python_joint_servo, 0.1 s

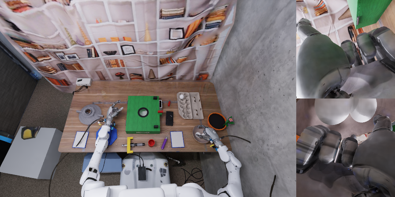R joints -78 -61 0 -59 -5 52 -3, 438 -464 56, 30 55 -78, -94 29 -16, 53, tips -55 -132 233, -52 -195 233, -19 -138 132, 1 -142 128, 18 -151 119. L joints 48 28 20 -74 -36 -15 -3, 646 193 146, 37 -93 2, 83 32 -46, 94, tips -91 113 220, -95 225 217, -42 139 132, -21 145 131, -2 149 119. Camera 58 -13 1304, 49 -2 -87, -1 -100 1
right.servo_j([-1.360, -1.063, 0.009, -1.036, -0.079, 0.910, -0.057])
right.gripper.move(0.053)
right.move_thumb(-0.055, -0.132, 0.233)
right.move_index(-0.052, -0.195, 0.233)
right.move_middle(-0.019, -0.138, 0.132)
right.move_ring(0.001, -0.142, 0.128)
right.move_little(0.018, -0.151, 0.119)
left.servo_j([0.842, 0.494, 0.343, -1.289, -0.628, -0.269, -0.057])
left.gripper.move(0.094)
left.move_thumb(-0.091, 0.113, 0.220)
left.move_index(-0.095, 0.225, 0.217)
left.move_middle(-0.042, 0.139, 0.132)
left.move_ring(-0.021, 0.145, 0.131)
left.move_little(-0.002, 0.149, 0.119)

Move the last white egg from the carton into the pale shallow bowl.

right.servo_j([-1.462, -1.116, 0.073, -1.136, -0.012, 0.856, -0.048])
right.gripper.move(0.056)
right.move_index(-0.052, -0.194, 0.233)
